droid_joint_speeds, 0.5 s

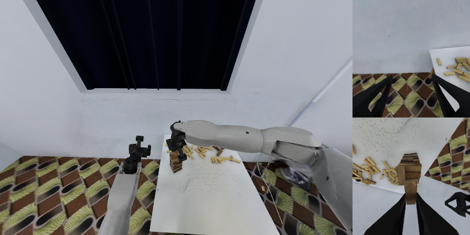R joints -76 -27 91 103 32 33 77, 525 71 232, 20 7 -98, -37 93 -1, 22. L joints -8 10 4 -116 1 46 1, 581 303 187, 89 8 -46, 1 -99 -15, 89. Torso joints -485. Base. Camera 154 61 769, 79 1 -61, 1 -100 0

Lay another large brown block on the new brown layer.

[0.09, 0.08, -0.02, -0.05, 0.06, -0.04, 0.03, 1.00, 0.00, 0.00, 0.00, 0.00, 0.00, 0.00, 0.00, 0.01, 0.000, 0.000, 0.000, 0.002]
